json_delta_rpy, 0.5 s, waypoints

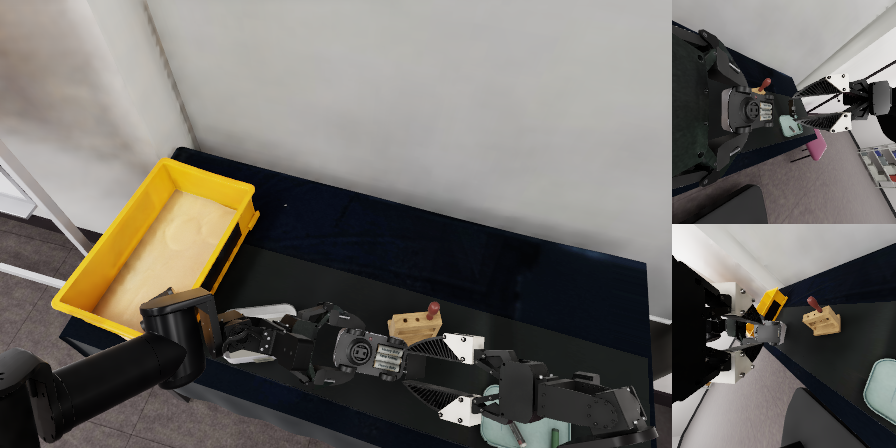R 437 -28 242, 11 78 -62, -89 -20 -41, 47. L 452 61 193, 29 -79 -53, -90 -5 -43, 76. Camera 179 20 1058, 51 17 -84, 31 -95 0

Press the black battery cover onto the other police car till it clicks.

{"right": {"position": {"x": -2.1, "y": 13.0, "z": -0.9}, "rotation": {"roll": 3.5, "pitch": 0.2, "yaw": -1.2}, "grip": 0.00}, "left": {"position": {"x": -0.2, "y": 0.0, "z": -0.2}, "grip": 0.43}}
